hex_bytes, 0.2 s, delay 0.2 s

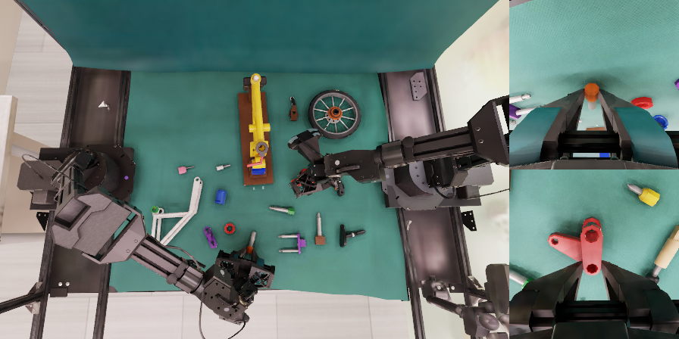R 182 758 129, 0 100 -2, 90 0 44, 19. L -3 776 -66, 13 89 43, -96 0 27, 15. Camera 793, 2 97 22, 100 -2 0

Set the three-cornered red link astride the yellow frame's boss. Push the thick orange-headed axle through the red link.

7FE7A570886482B7FCFFF75B84C74A7C97BA869FFF
